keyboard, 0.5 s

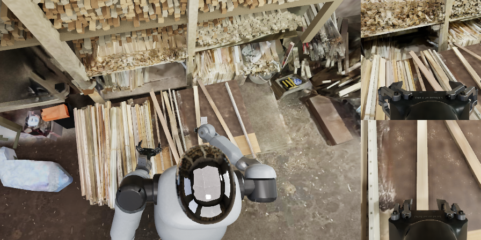R 120 1524 462, -3 94 34, 100 1 6, 55. L -194 1312 330, 7 57 82, 100 2 -10, 102. Camera 1579, -1 94 33, 100 1 0

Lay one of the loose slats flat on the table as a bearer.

R> a3 f9 x1
